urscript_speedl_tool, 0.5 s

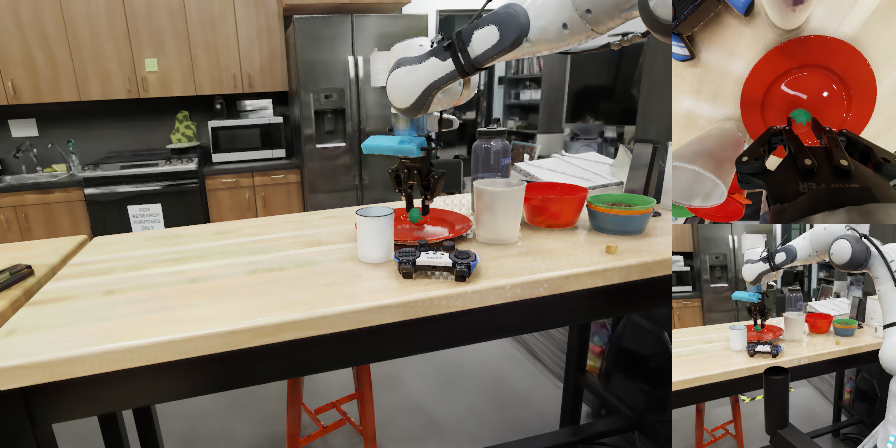R 164 247 925, 5 100 7, -69 -1 72, 39. Camera 305, -2 28 96, 100 6 0

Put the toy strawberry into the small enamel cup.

speedl(in_tool([0.085, -0.008, -0.107, 0.00, 0.05, -0.53]), a=5)
rq_move(255)
